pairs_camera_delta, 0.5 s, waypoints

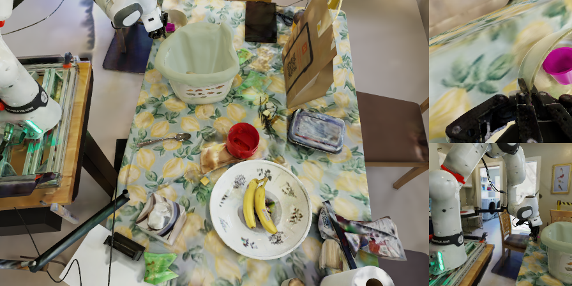R -221 -469 1359, 13 18 97, 45 -89 10, 5. Camera 1072, 1 -45 -89

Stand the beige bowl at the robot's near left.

position x=+11 y=+4 z=+20 rotation rx=+0.1 ry=-0.1 rz=-0.3 grip=-5
